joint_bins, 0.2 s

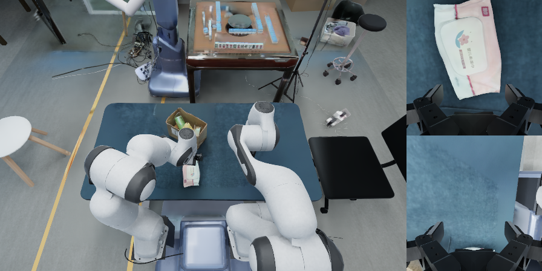R joints 1 -41 -1 -153 0 112 44, 327 -251 304, 0 1 -100, -100 -1 0, 85. L joints -22 1 -8 -154 3 156 110, 362 43 86, 3 0 -100, 12 99 1, 85. Camera -149 -33 1235, 51 0 -86, -1 -100 0

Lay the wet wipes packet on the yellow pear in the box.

128 128 128 128 128 128 128 255 130 134 128 135 128 127 134 255
